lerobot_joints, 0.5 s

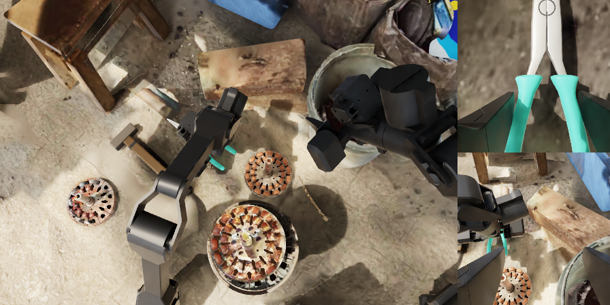R joints 36 95 112 -55 -9 -6, 348 -26 359, 54 58 -61, 73 -68 -1, 57. L joints -21 118 85 -53 -22 -75, 394 226 37, 19 32 -93, 82 -57 -2, 43. Camera 75 86 980, 30 8 -95, 2 -100 -8
{"right_j1.pos": 36.0, "right_j2.pos": 95.3, "right_j3.pos": 111.9, "right_j4.pos": -54.9, "right_j5.pos": -9.2, "right_j6.pos": -6.3, "right_grip.pos": 66, "left_j1.pos": -21.1, "left_j2.pos": 118.3, "left_j3.pos": 84.9, "left_j4.pos": -52.7, "left_j5.pos": -21.8, "left_j6.pos": -75.4, "left_grip.pos": 50}

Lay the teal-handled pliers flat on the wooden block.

{"right_j1.pos": 36.0, "right_j2.pos": 95.3, "right_j3.pos": 111.9, "right_j4.pos": -54.9, "right_j5.pos": -9.2, "right_j6.pos": -6.3, "right_grip.pos": 67, "left_j1.pos": -17.2, "left_j2.pos": 115.1, "left_j3.pos": 91.5, "left_j4.pos": -52.2, "left_j5.pos": -19.1, "left_j6.pos": -48.6, "left_grip.pos": 0}
